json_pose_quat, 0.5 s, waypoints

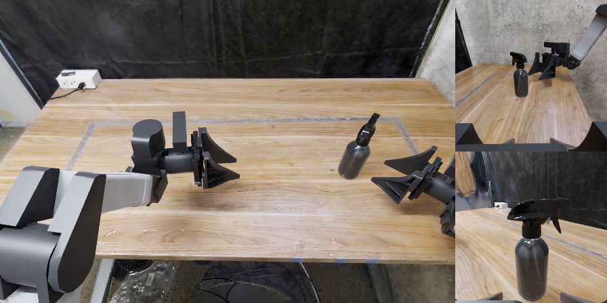R 486 -362 68, 69 72 0, 72 -69 -1, 74. L 451 18 129, 14 -99 -3, -99 -14 0, 45. Camera 34 19 634, 68 2 -73, 1 -100 -2
{"right": {"position": [0.486, -0.362, 0.068], "rotation": [0.280, -0.652, -0.275, -0.648], "gripper": 0.074}, "left": {"position": [0.451, 0.018, 0.129], "rotation": [0.458, 0.543, -0.471, 0.523], "gripper": 0.045}}

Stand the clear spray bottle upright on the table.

{"right": {"position": [0.484, -0.362, 0.077], "rotation": [0.276, -0.650, -0.282, -0.649]}, "left": {"rotation": [0.457, 0.543, -0.472, 0.523], "gripper": 0.046}}
